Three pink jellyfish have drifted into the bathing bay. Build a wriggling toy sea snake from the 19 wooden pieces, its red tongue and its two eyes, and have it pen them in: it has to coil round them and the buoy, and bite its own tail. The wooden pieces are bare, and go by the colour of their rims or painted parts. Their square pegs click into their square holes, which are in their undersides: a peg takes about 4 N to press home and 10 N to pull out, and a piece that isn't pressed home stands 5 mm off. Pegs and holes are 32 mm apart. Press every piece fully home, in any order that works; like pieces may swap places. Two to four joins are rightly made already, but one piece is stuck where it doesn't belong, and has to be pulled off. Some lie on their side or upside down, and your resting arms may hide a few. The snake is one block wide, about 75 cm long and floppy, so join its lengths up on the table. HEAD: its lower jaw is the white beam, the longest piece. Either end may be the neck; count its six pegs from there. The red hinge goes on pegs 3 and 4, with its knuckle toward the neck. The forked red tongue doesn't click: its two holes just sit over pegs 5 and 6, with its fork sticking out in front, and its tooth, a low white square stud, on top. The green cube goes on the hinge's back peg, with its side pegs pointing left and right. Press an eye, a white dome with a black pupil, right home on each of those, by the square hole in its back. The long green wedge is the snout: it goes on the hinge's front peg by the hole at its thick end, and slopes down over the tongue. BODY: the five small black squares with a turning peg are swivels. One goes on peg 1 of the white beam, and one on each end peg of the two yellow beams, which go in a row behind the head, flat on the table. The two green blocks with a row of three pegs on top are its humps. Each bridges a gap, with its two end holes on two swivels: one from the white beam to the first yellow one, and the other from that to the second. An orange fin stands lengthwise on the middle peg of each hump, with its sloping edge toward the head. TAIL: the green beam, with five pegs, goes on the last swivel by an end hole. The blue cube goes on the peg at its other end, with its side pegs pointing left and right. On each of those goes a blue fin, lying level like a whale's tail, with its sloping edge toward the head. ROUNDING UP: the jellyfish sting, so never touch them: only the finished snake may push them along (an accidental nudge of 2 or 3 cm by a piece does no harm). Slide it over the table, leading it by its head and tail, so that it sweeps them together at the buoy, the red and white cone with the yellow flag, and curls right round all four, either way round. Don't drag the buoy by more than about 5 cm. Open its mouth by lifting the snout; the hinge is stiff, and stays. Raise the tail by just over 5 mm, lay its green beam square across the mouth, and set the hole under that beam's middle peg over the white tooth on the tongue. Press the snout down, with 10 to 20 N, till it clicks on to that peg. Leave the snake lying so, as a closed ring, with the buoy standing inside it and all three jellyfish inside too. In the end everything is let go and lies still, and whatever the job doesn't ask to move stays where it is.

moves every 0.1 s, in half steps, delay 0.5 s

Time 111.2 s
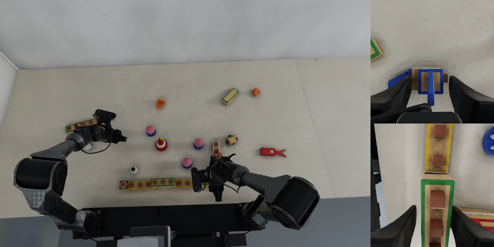C566 R534740298498600499491500600045 L430742347511594532596498472051

R502456500 L502500502500498500460
R500470500 L500500500500500500464
R500482502 L498500498500500500470
R500490502 L498500498500500500470
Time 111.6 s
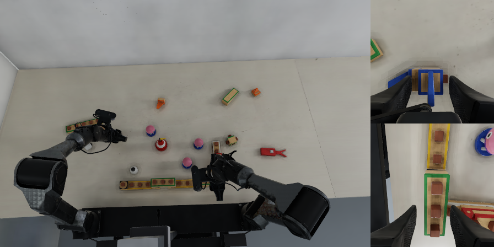C566 R534732298498600499491501600045 L431742348511594533596498473051

R498492504 L498500500500500500470
R498492504
R498490504
R500492502
